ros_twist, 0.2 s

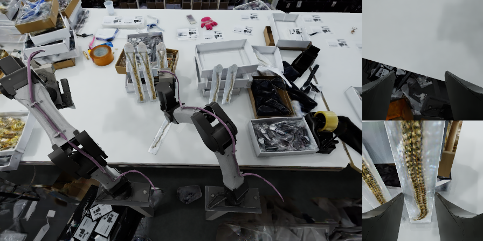R 491 101 130, 97 19 -16, 19 -98 -3, 42. L 239 446 270, 48 17 -86, 34 -94 1, 70. Camera -153 -22 878, 51 3 -86, 5 -100 0

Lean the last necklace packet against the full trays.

right_twist: {linear: {x: 0.000, y: 0.000, z: 0.000}, angular: {x: 0.00, y: 0.00, z: 0.00}}
right_gripper: {position: 0.028}
left_twist: {linear: {x: 0.000, y: 0.000, z: 0.000}, angular: {x: 0.00, y: 0.00, z: 0.00}}
left_gripper: {position: 0.070}
